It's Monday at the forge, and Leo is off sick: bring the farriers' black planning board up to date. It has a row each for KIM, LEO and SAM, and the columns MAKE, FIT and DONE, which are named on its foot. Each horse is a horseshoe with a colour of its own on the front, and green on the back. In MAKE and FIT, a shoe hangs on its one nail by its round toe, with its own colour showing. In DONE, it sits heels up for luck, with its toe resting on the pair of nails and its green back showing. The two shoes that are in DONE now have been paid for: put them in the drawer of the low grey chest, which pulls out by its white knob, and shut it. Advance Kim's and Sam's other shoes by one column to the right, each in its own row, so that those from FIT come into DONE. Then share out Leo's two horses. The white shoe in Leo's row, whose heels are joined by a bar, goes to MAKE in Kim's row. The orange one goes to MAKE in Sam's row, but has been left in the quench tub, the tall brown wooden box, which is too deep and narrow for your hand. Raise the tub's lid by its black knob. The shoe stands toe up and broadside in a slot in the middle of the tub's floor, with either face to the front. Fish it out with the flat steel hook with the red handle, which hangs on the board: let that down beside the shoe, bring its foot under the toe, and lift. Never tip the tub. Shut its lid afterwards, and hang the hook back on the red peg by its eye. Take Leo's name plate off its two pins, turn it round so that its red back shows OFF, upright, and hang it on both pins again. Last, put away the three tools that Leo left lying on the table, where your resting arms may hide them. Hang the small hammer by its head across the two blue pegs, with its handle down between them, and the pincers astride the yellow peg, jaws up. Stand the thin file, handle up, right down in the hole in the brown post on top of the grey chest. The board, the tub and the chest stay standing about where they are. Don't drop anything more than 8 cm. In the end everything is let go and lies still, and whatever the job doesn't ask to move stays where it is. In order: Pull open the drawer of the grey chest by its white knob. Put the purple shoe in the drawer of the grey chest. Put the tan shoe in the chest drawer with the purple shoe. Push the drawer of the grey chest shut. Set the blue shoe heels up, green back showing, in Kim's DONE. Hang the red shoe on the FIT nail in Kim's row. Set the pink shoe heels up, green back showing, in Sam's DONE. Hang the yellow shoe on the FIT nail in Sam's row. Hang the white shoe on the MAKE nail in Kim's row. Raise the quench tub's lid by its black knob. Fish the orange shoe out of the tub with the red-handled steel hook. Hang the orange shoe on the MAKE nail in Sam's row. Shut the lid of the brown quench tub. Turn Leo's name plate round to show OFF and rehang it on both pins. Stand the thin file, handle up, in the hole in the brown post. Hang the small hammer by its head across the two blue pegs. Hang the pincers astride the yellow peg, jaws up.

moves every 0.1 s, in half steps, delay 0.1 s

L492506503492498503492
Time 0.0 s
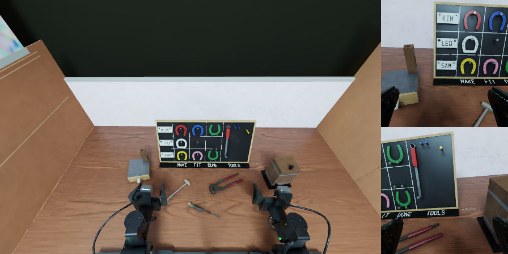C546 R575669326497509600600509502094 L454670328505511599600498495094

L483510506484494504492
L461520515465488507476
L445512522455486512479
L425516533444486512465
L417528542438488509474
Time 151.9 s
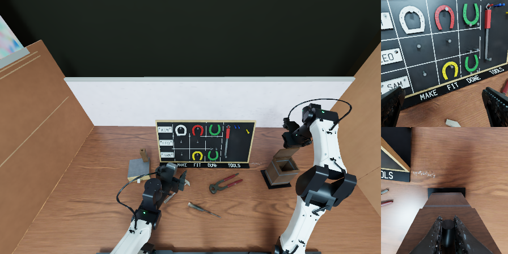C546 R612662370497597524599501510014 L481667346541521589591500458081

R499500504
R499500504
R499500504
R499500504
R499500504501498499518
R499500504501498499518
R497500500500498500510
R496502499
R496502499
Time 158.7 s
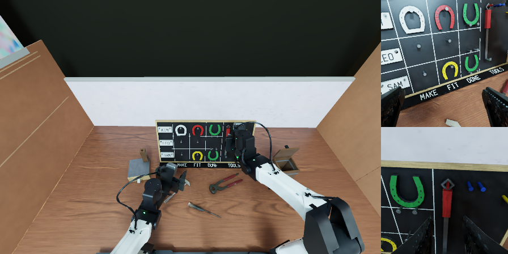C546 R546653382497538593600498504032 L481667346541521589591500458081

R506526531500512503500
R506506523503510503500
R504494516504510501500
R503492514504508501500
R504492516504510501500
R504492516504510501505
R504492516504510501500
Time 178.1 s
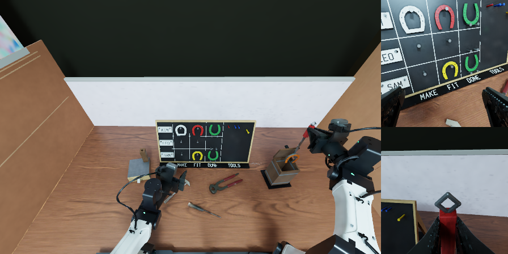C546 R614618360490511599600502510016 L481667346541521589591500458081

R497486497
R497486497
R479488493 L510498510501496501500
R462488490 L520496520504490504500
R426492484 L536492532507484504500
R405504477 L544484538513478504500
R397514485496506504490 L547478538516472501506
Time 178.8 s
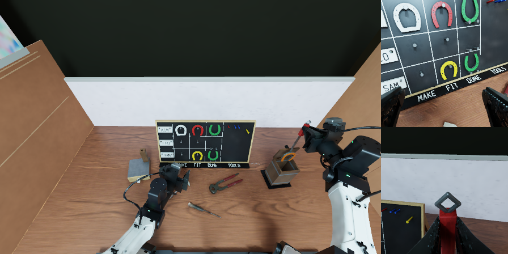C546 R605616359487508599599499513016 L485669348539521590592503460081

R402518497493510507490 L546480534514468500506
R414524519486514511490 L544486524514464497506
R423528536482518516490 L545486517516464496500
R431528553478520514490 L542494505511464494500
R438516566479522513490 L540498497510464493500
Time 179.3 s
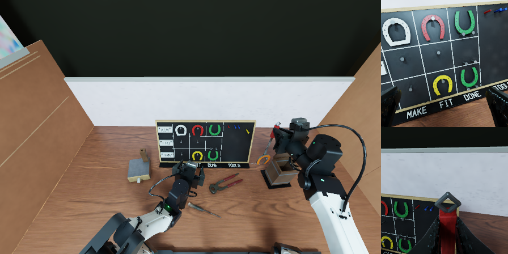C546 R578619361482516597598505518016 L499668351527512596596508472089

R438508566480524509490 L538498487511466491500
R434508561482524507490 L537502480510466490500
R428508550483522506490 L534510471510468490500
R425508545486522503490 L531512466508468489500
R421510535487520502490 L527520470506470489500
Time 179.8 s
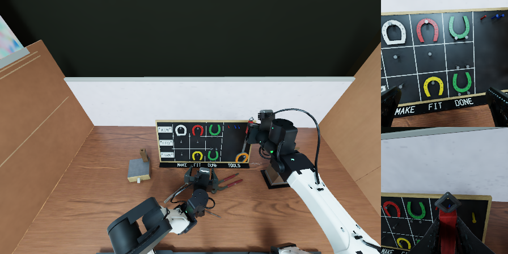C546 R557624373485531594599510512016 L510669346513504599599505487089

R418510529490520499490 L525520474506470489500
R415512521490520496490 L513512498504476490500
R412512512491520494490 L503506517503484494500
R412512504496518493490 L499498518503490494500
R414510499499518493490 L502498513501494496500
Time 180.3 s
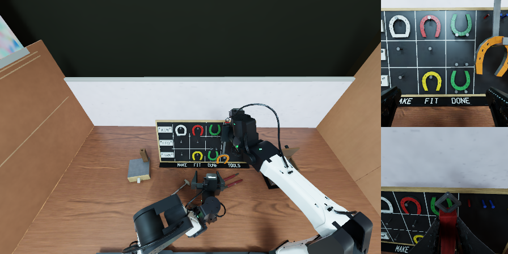C546 R533628376489540591599507509016 L514673344502501600600502498089

R422510494500518492490 L501498507
R429508489500518492490 L501498507
R450504491501516493490 L501498507
R465500493504516496490 L503498506
R489496500506514497490 L503498506
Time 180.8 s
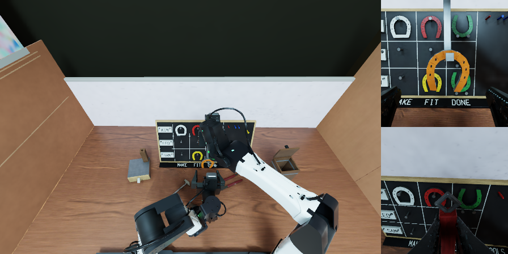C546 R514632372494543590600502506016 L514672344501500600600502499089

R501496504503512497490 L503500506
R510496507503510497490 L503500506
R509496508501508499490 L503500506
R507498507501508499490 L503500506
R506500506501506499490 L503500506
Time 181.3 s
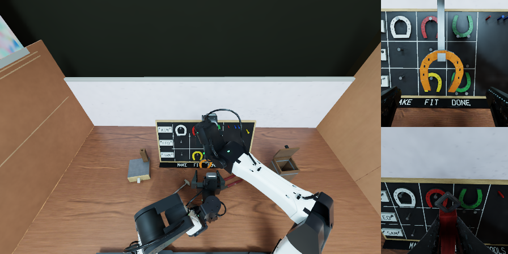C546 R513631372497542591600501503016 L514672344501500600600502499089

R506500506501506499490 L503500506
R506502506501506499490 L501502504
R506502506501506499490
R506502506501506499490
R506502506501506499490
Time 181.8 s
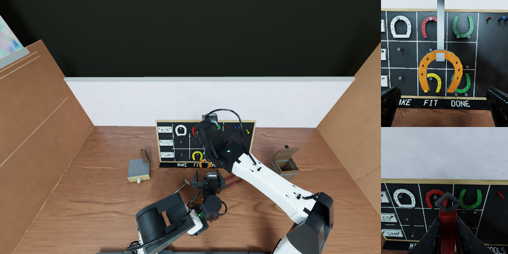C546 R513631372497542591600501503016 L515672345500500600600501500089

R506502506
R503502506
R501502504
hold
R500496503
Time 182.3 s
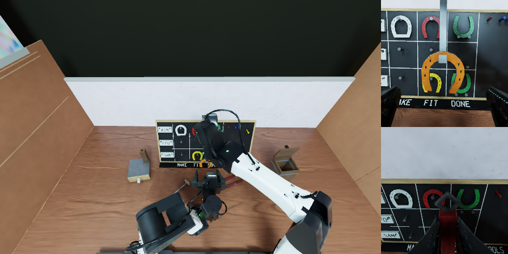C546 R514632372499542591600500501016 L515672345499500600600500501089

R499496501
R499496501
R499496501
R499496501
R499496501
R499496501
R499496501
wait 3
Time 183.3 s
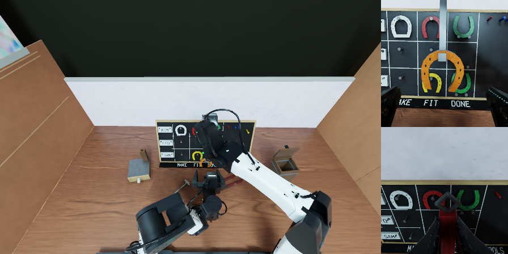C546 R514631373500541591600500500016 L515672345499500600600500501089

hold
L499500510500502506500
L499500521500500511500
L499500535502502518500
L505500541500504525500
L507500535500506523500
L512496528500508517500
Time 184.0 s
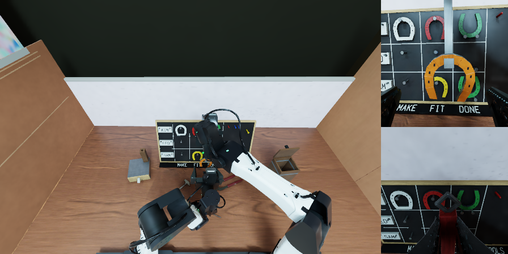C546 R513631373500541591600500500016 L512673350496500600600506504089

L513500521499508513500
L511500520500508508500
L511500511500506506500
L511500506500506506500
L510498501501506504500
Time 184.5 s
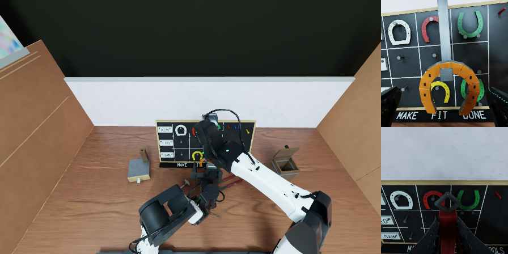C546 R513631373500541591600500500016 L513673355497500600599511503089

L508500500500506506500
L508500500500506506500
L508498500
L506498500
L506498500
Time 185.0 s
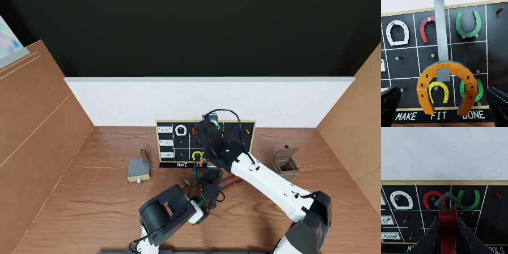C546 R513631373500541591600500500016 L513673355498500600599512502089

L506498500
L507498499
L507498499
L506498500
L504498499
L504498499
L504498499
L504498499
L504498499
L503498500
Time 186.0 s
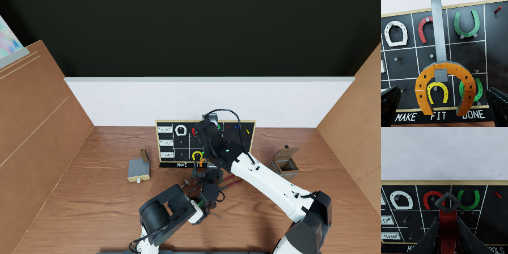C546 R513631373500541591600500500016 L514673356499500600599513501089

hold
hold
hold
hold
L499498499501500499460
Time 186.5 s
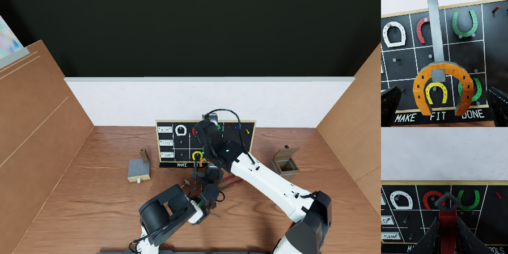C546 R513631373500541591600500500016 L514673356500500600599514500089

L499498499501498499460
L499500499500498500460
L499500499500500500460
L499500499500500500460
L499500499500500500460
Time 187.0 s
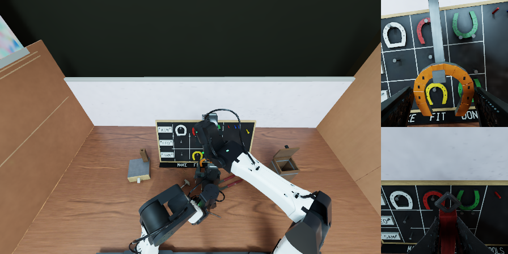C546 R514631373500541591600500500016 L514673356500500600599513500061

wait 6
L499480496501498496490
L497458494503496491490
L493456487501496496490
L491456480500498497490
L494466466
L492476453
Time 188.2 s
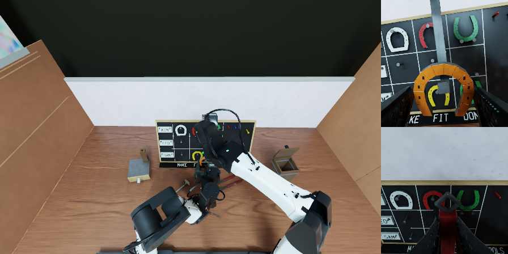C546 R514631373500541591600500500016 L513669355499501600599515500061

L494486441
L492490436500496494490
L490492442501494496490
L488496449500494497490
L494496475500494497490
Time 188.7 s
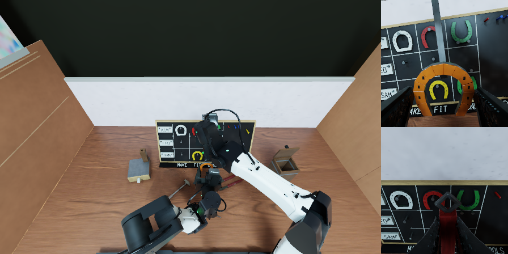C546 R514631373500541591600500500016 L514667346501501600599515499061

L501488493503496494490
L503488500503496494490
L504488499503498494490
L506490497501498496490
L506490497
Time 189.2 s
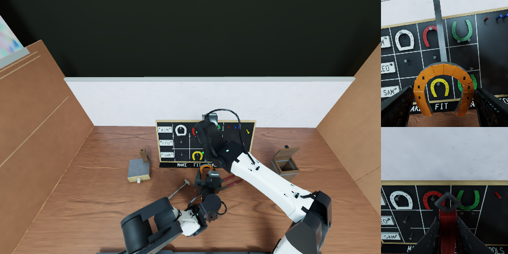C546 R514631373500541591600500500016 L513667344500501600599516500061

L506490497
L504490499
L504490499501498496490
L506490497
L506490497
L506490497
L506490497
L506490497
L506490497
L504490499
L503492497
L503494497
L503496497
L503496497
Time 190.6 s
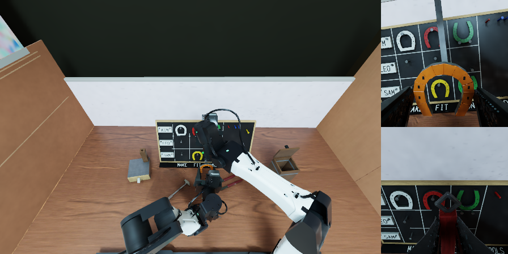C546 R514631373500541591600500500016 L513666344499500600599515501061

L503496497
L503496497
L503496497
L503496497
L501496499
L501496499
L500496500
R510510507 L486498497
R521520515 L472500495
R548550528 L436504491
R577578536494502494490 L405516485
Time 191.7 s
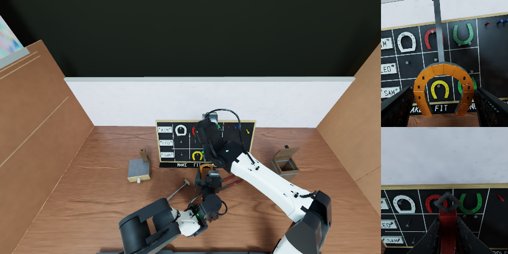C546 R514631375499538592600503500016 L512665343499500600599514501061

R606590534496502493490 L381526501497500500490
R615584526500498494490 L374532517494504500490
R619578513500496494490 L416544560487508499490
R615576506500494492490 L461552594482514493490
R581566518499492493490 L490568616476518490490
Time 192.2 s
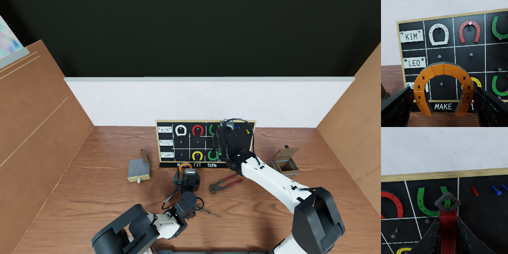C546 R536650384504537593600503494016 L488668348493503600599513507061

R551556533499490493490 L497568623476518485490
R519540538497490494490 L488570615476516482490
R506552534490490493490 L481572605476516479490
R499538521491492494490 L485572584481514482490
R499508513497494497490 L495570565487512485490
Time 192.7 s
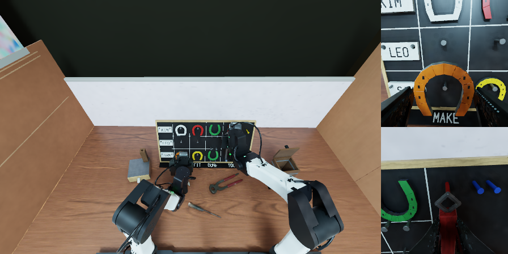C546 R545659390504538592600501496016 L482682372495519598600506503061

R500490508 L503562542493512490490
R501488507 L503548531497508494490
R503494506 L500528517499506496490
R503496506 L497518509
R504496507 L494510506
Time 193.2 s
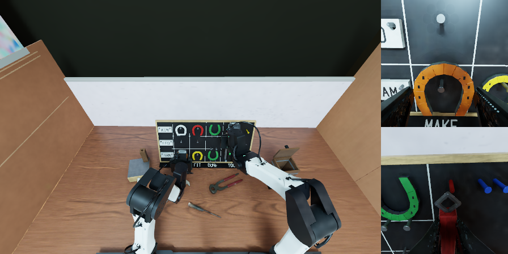C546 R545660390502538592600501497016 L483691379501524597600501499061

R506496506 L492510506
R504496504 L492510506
R506496506 L490510504
R504496504 L490510504
R504496504 L490510504
R506496506 L490510504
R504496504 L490510504
R504496504 L493510504
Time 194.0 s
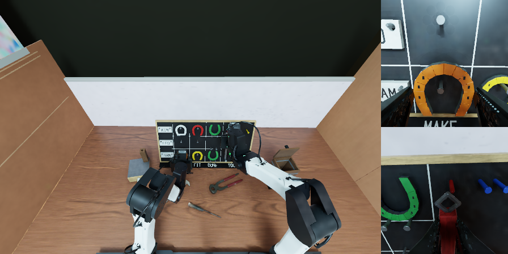C546 R545660390502538592600501497016 L483690379502523597600501498061

R506496506 L497508503
R504496504 L499504501
R504496504
R504496504
R504496504
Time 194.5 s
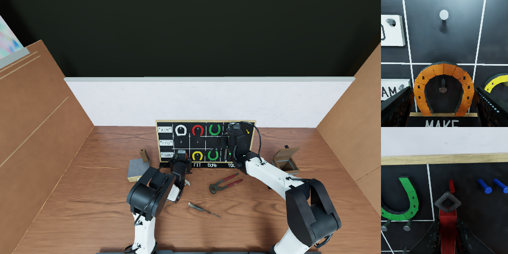C546 R545660391502538592600501497016 L482692379502524597600500498061

R504496504
R504496504
R503496506
R503496506
R503498503
hold
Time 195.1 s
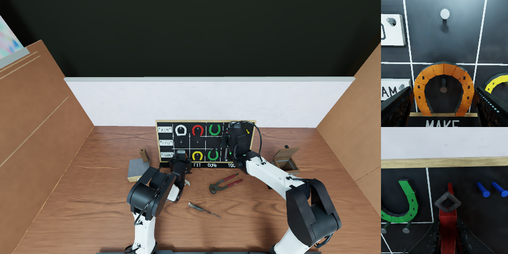C546 R545659391502538593600501498016 L482692379502524597600500498061

hold
L500514508501498501490
L502526518504498501490
L499542524504498504490
L495548526503498506490
L495542520500498506490
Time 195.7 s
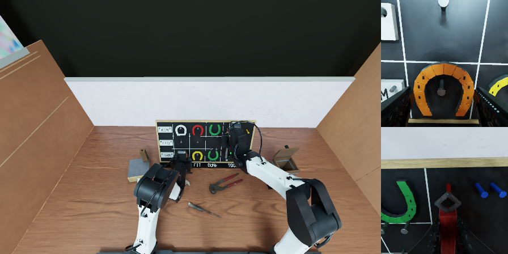C546 R545659391502538593600500498016 L483696383502520598600499499061

L497534514500500506490
L500516506
L500508503
hold
hold
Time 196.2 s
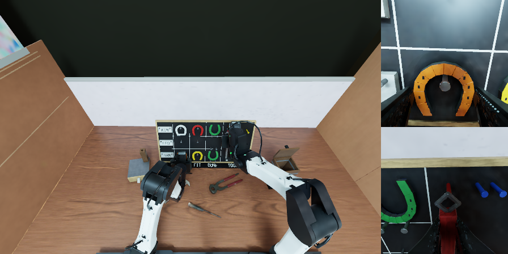C546 R545659391502538592600500498016 L482701385501520598600499499061

hold
hold
hold
hold
hold
R500502503 L499500499499500501521
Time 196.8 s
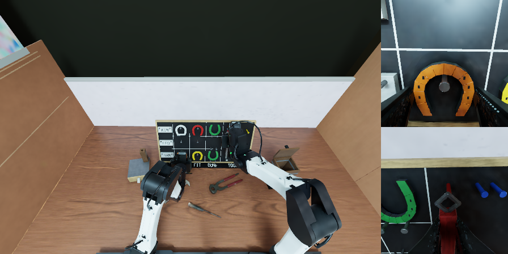C546 R545659391502538592600500498016 L482701385501520598600501499061

R501504507 L500500497500500500521
R502506510497500500490 L498494479499498499517
R502506510 L498490459
R500502506 L497486441
L498472434
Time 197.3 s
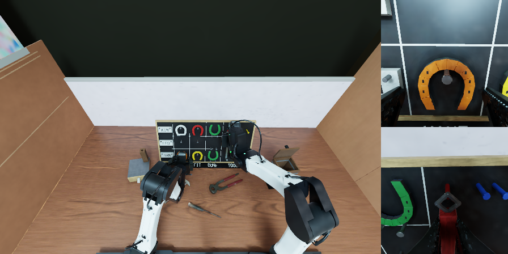C546 R546660393502539592600500497016 L481702383501521598600502499081

L502468443
L504476453
L503488477
L501494496500498497500
L504494499
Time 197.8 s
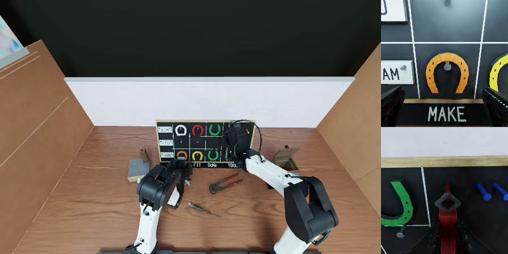C546 R546660393502539592600500498016 L481699376501521598600502499081

L504494499
L506494497
L506496497
L507496496
L507496496
L507496496
L507496496
L506496497
L503496497
L503496497
L503496497
L503496497
L503496497
L503494497
L501494499
L500492500
L500492500
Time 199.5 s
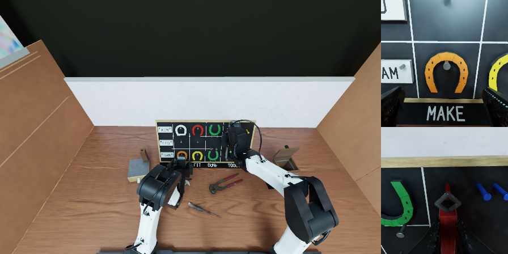C546 R546660393502539592600500498016 L481699376501521598600502499081

L500492500
L500492500
L500494500
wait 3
R500502506
R500504511
R502506516
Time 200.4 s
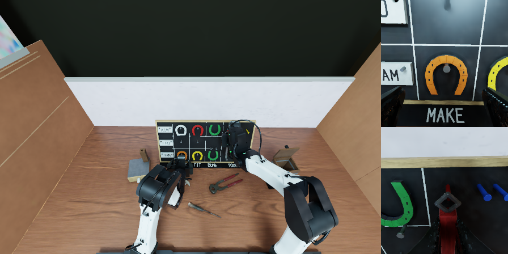C546 R546660393502539592600500498016 L481698376501520598600501499081

R502506516
R502508516
R500506517
R500506517
R502506516
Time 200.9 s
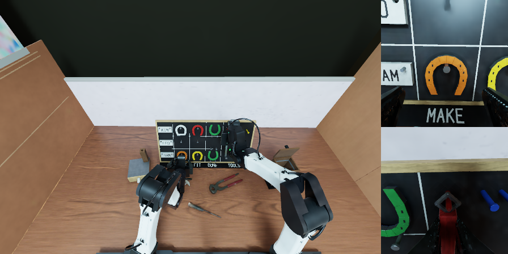C546 R546661396502539592600500497016 L481698376501520598600501499081

R502504510
R500502506
hold
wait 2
R500502500499500499525 L486490500499502501500
R500500500499500499525 L472480503
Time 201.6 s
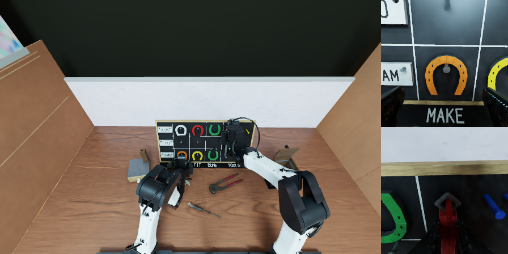C546 R546662398502540592600500497016 L481698376501520598600501499081

R500500475499502499519 L445456502497508503500
R499502446496504499500 L414444499494512503500
R505490424496502499500 L397428483496520504500
R509468411 L399422468496526504500
R531454435494502494500 L410428443496532504500
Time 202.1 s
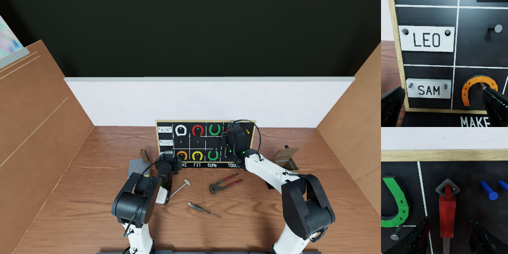C546 R546663394502541591600499498040 L467688376499523597600500501081

R551460460486504489500 L423430424499536504500
R585478499473502482500 L440440404503538503500
R613472533466500478500 L455446394506540503500
R632466537463496481500 L481462397506540503500
R632484526457490483500 L498472405507538501500
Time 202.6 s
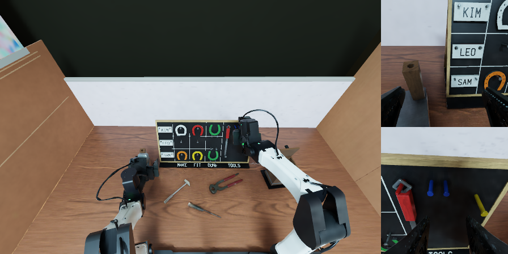C546 R563655389510557581599489495040 L442670359509524597600499491081

R626492500456486491500 L513486426504534501500
R623486486459482496500 L518496442504528501500
R617480464460482503500 L519506466501522501500
R613478451463482509500 L515514481499516501500
R598478437468482516500 L511518491497512500500
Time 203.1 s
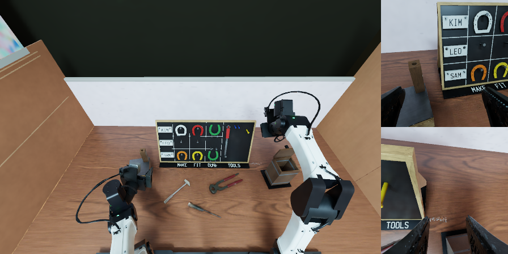C546 R595651385512582556599485501040 L441664347521520596598500479081

R587478428472484520500 L506518494497508500500
R560496436473484519500 L503518494497506500500
R541514447475486517500 L500518494
R515536473477488512500 L500518494
R499546493479490507500 L500518494
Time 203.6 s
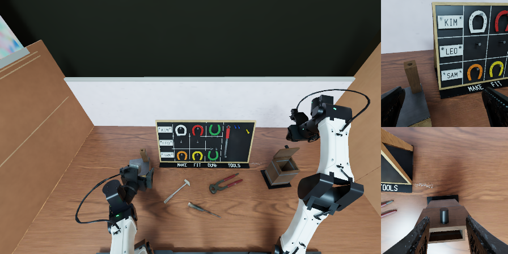C546 R614648370501593537600497505040 L442664346523520595597499477081

R491534497487492504500 L499520496
R490520499492494503500 L499518496
R489510494494496503500 L500520494
R489508494 L501520496
R489510494494498503500 L499520496
